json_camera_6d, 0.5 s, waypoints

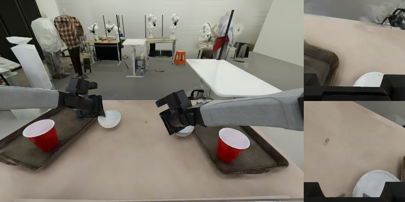R 97 132 609, -19 20 96, 88 -40 26, 34. L -264 79 674, 19 18 97, 98 -13 -16, 34. Camera 475, 1 -85 -53
{"right": {"position": [0.097, 0.132, 0.609], "rotation": [-0.441, -0.892, 0.099, 0.877, -0.404, 0.259], "gripper": 0.034}, "left": {"position": [-0.264, 0.079, 0.674], "rotation": [-0.099, -0.974, 0.202, 0.978, -0.134, -0.163], "gripper": 0.034}}

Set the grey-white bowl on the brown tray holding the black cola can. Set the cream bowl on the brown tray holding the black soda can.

{"right": {"position": [0.096, 0.129, 0.608], "rotation": [-0.436, -0.895, 0.096, 0.878, -0.400, 0.264], "gripper": 0.000}, "left": {"position": [-0.266, 0.084, 0.675], "rotation": [-0.093, -0.973, 0.213, 0.979, -0.128, -0.156], "gripper": 0.000}}
